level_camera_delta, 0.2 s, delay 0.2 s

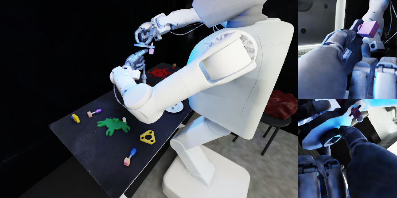R -34 228 809, -14 59 -79, 99 12 -8, 32, tips -48 -74 201, -47 -118 202, -26 -75 100, -5 -78 93, 13 -85 83. L -12 268 793, 85 -51 16, 3 35 94, 22, tips -42 80 195, -42 109 195, -25 77 99, -4 79 94, 15 84 84. Camera 622, 0 62 79, 100 0 0

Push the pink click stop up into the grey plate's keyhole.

R500500500500500500468t500500500i500500500m500500500l500500500 L494500500500500500503t500501500i500500500
